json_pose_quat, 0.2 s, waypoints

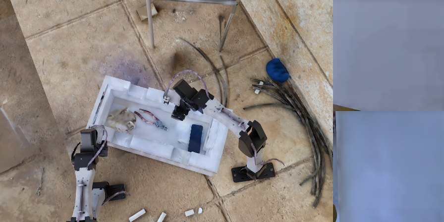R 340 -39 149, 20 36 -91, 90 -44 3, 80. L 216 330 141, 41 -7 -91, -20 -98 -2, 3. Camera -56 59 1511, 27 -3 -96, -14 -99 -1
{"right": {"position": [0.340, -0.039, 0.149], "rotation": [0.100, -0.828, -0.521, -0.183], "gripper": 0.080}, "left": {"position": [0.216, 0.330, 0.141], "rotation": [0.014, 0.972, -0.100, 0.212], "gripper": 0.003}}

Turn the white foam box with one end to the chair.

{"right": {"position": [0.330, -0.055, 0.152], "rotation": [0.099, -0.856, -0.476, -0.179]}, "left": {"position": [0.258, 0.323, 0.153], "rotation": [0.036, 0.958, -0.152, 0.239]}}
